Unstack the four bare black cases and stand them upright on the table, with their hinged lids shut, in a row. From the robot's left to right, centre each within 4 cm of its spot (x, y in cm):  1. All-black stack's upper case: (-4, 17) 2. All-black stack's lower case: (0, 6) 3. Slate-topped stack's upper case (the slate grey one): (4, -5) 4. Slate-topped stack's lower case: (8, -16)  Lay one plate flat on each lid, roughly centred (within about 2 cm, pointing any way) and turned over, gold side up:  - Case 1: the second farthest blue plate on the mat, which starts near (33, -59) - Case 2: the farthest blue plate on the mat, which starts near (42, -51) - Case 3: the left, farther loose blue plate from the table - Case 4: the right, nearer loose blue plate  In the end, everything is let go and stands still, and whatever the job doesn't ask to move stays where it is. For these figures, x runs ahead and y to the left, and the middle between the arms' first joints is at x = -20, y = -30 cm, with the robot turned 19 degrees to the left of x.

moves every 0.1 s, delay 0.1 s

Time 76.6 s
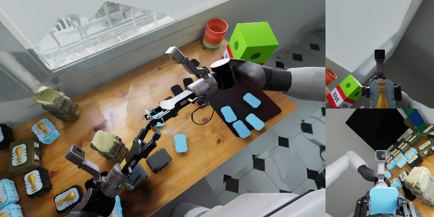C564 R489618296415508448469572562049e620599309 L493624293559463572531428438070e415604192

L504498504
L502499502500499500460
L500500501500499500460
L500500500500500500470
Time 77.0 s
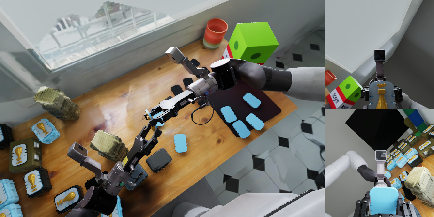C564 R489618296415508447468572562049e620599309 L494623294558463572531428438049e415604193

L501500500500500500480
L501501500500500500480
L501501500500500500480
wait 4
R500500500500500500521
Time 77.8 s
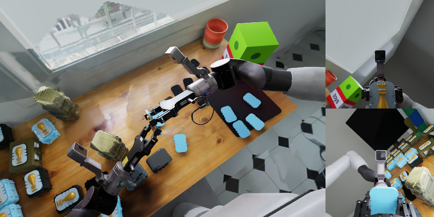C564 R489618296415508448468572562049e620599309 L494623294558463573531428438049e415604193

R500500500500500500521
R500500500500500500517
hold
hold
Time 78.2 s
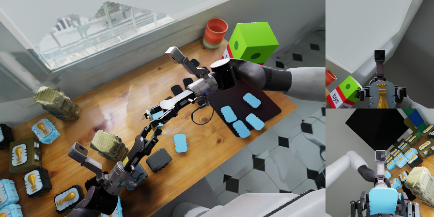C564 R489618296415508448469572562069e621599309 L494623294558463572531428438049e415604193

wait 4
R510499506 L493504492500501503490
R519499512501499500500 L487508484500502506490
R519505514507495500500 L481510478499504512490
R514510511513490500500 L480511475497506516490
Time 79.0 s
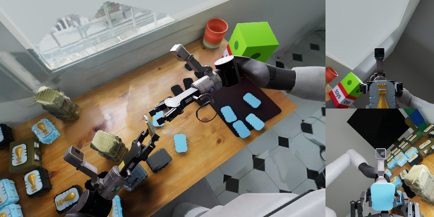C564 R493618298417509445467570563069e622598308 L492626289563468570534430437049e415602188

R506506506508494500500 L484504486499502510490
R504507505508494500500 L485504485500502510490
R507514504513490500500 L484509476498506516490
R505516506515489500500 L476511475498506518490
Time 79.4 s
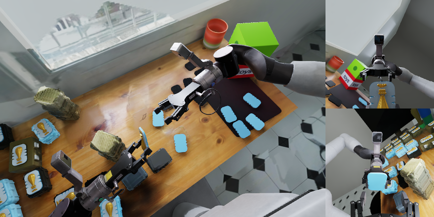C564 R498624300425520437457558569069e619597310 L485631279575487565544436437049e417595174

R504517506515489500500 L476510476499506518490
R504518505515489500500 L475512478498505518490
R504519505515490500500 L474512479499505518490
R503520504515490501500e487501505 L474513481499506518490
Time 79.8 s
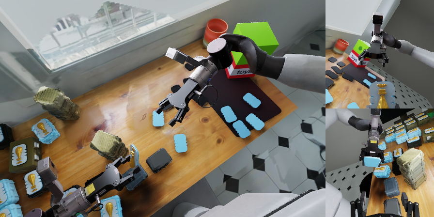C564 R500632302436535432445541573069e613595313 L476638268582510557553447434049e421592162

R503520504515489501500e487500505 L473514483498506518490
R503520503514489501500 L473516485499506518490
R503521504515490500500 L473517487499506518490
R503522504515490500500 L474519490498506517490
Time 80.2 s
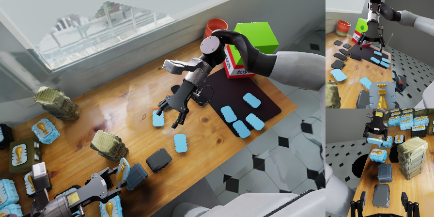C564 R501641304447550432433524570069e608595315 L466646261581534548558460429049e423591158

R502522504515489501500 L474520492499506517490
R501523505515489501500 L474521494499507518490
R501523506514489501500 L475522496498507518490
R500523507514488500500e482490504 L476522498498507518490
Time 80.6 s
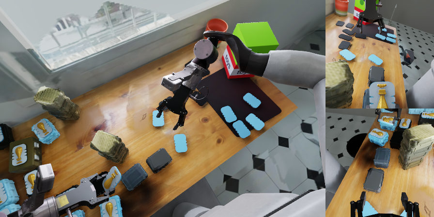C564 R502650306456564437422508562069e602593316 L455656257573556539560474425049e423591159

R499523508514488499500e480488504 L477522499498507517490
R498522511515487499500 L478523500498507517490
R497522512514487499500 L478524500498507518490
R495521513512487498500 L478524501499507518490
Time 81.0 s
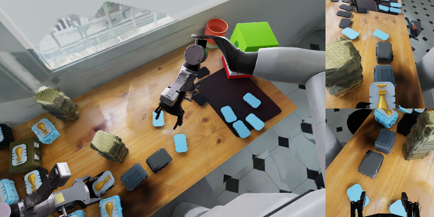C564 R501660310468577444412497547069e594591318 L445667256559575529557487419049e421591163

R494520514512486498500 L479524502499507517490
R493519516512486497500e465487500 L482525502498506516490
R493518517512486496500e462485499 L485526501497506516490
R492517521513486496500 L494522500498505510490
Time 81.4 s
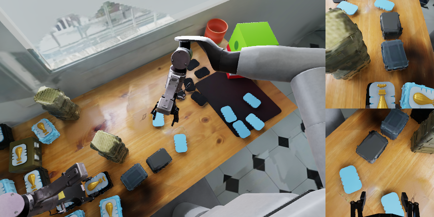C564 R499668315480585451404494529069e583589318 L437677257542588524553498415049e419591167

R492516519511487496500 L502517500499503504490
R495510511506492497500 L502511499e499506502
R496509509505493497500e477490495 L502504500e500505500
R497510511506493497500e476488494 L502501499
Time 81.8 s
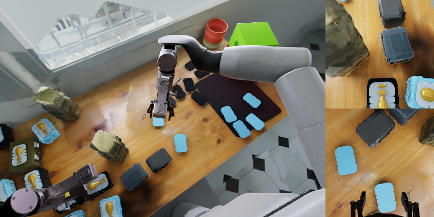C564 R496674321492592461401496511069e570587316 L436682257537591521550500413049e418592169

R496508511507493498500
R497507509505494498500
R498504505503497499500
R499505503503497499500e490490496
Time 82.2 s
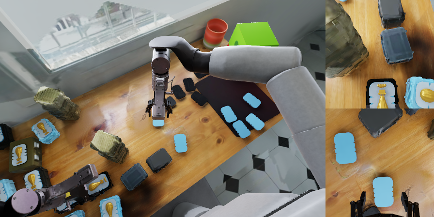C564 R495676324497594467400498503069e564585315 L436683257537591521550500413049e418593169

R500506504504496499500e488489495
R500505506505496498500
R500505506505496499500
R499505504504496499500
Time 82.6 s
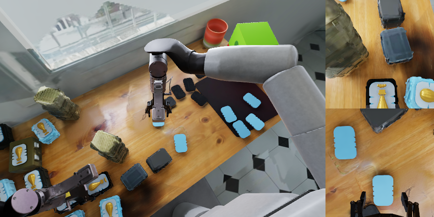C564 R494679326500596473400499497069e560583313 L436682257537591521550500413049e418593169

R500502502502498499500
hold
hold
hold
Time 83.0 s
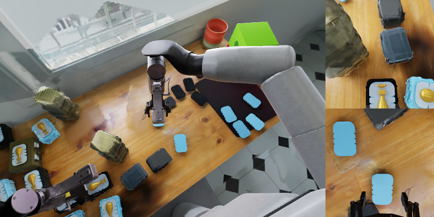C564 R494679326501597474400500495069e559583313 L436682257537591521550500413049e418593169

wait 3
R500510499 L500500500500500500522
R500519497 L500500500500500500522
R500524494 L500500500500500500518
R500525494499501500500 L500500500500500500505
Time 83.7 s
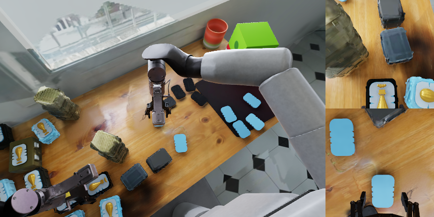C564 R494685326501597475400500495069e558586312 L436682257537591521550500413070e418593169

R500521494 L500495500
R501516495 L500490500
R500510496 L502485501501498495500
R500508497 L506484501502497491500
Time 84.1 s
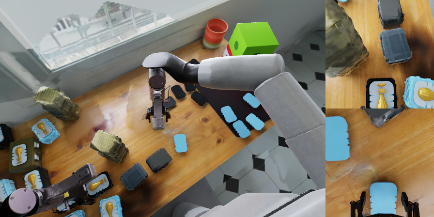C564 R494691324501597474400500496069e557590312 L437679256540589521550498414070e419592168

R500505498 L505484501502496490500
R500503498 L507483501502495490500
R499501499500500500460 L508483501502495490500
R499501499500500500460 L509483500502496489500
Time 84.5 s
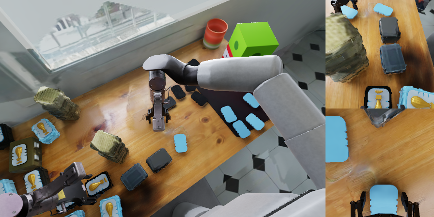C564 R494693324501597474400500496063e557590312 L440673257550583525554493416070e420592166

R500501499500500500471e503504501 L509483501502496489500
R500501499500500500479e503504501 L509484501502495489500
R500492497497502501479 L510484500502495489500
R500484496496503501479 L511485499501496490500
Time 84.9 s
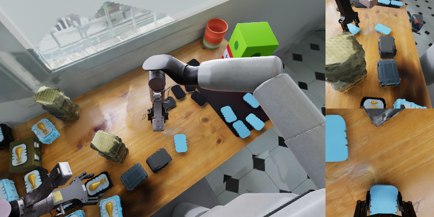C564 R495692323501596473400500497049e558591313 L445665257562571532558485420070e421591163

R499478494492508502490 L512485500501496490500
R500478490488512502490 L513484500502496489500
R502479488488514502490 L514485500502496489500
R502479486488514503490 L514486500501496489500
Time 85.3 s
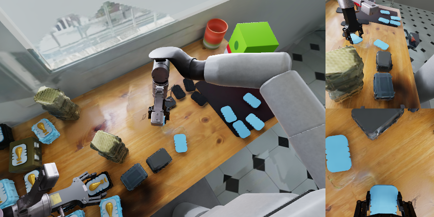C564 R495684320494592460401499513049e564589315 L450659258570560538560478423070e422591160

R502478486487513503490 L515486501501496489500
R502478487487513503490e518489504 L515486501501496489500
R501477486487514503490e518487504 L515486502501496489500
R504478489488513502490 L515486502502495489500
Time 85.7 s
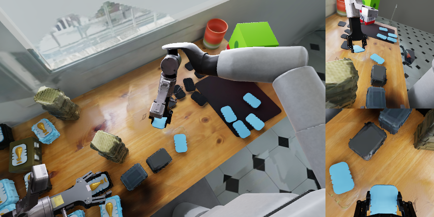C564 R495674314481582446405499532049e572587317 L456652258577547543560469426070e423591159

R504478488487513502490 L516486503502495489500
R502477488487513502490 L516487503501496489500
R501475489486513502490 L516488504501496489500
R501474490486513503490 L516488505501496489500
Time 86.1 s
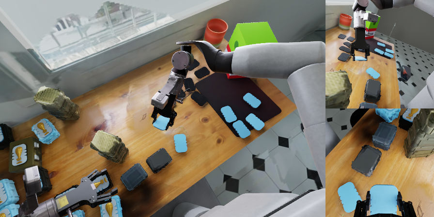C564 R497667309469572437412504548049e581585318 L461647260580535549560462429070e424590157

R501474491486513503490 L516488506501496488500
R500473492486513503490 L516489507501496488500
R500473493486512503490 L517490507501496489500
R500473494486512503490 L517490508502497489500
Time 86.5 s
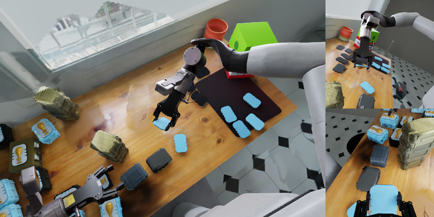C564 R497655306453555431424514563049e592585318 L468641263581519555557453433070e423591158

R499473495485512502490 L517491509502497489500
R499473495485511502490 L516492511501496489500
R499474496485511503490 L516491511501496488500
R499475496485511503490 L516492511501497488500
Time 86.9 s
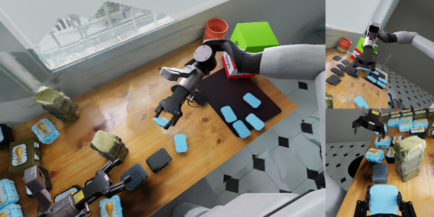C564 R496644304439538430435527571049e601586317 L473636268579504561553446434070e422592161

R499476495485511502490 L516493512501497489500
R498476495485511502490 L515493513501497489500
R498477495485512503490 L515493513501497488500
R498478495485512503490 L515494513501497488500
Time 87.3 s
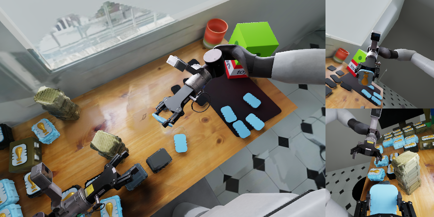C564 R495634303426521435447541574049e609587314 L478633274575489565547439436070e419594167

R499478494485511502490 L515494513501497489500
R498478493485511502490 L515494514501496489500
R496479493485511503490 L515494514501496488500e497516516
R496482493485510503490 L515495513500497488500e498518516
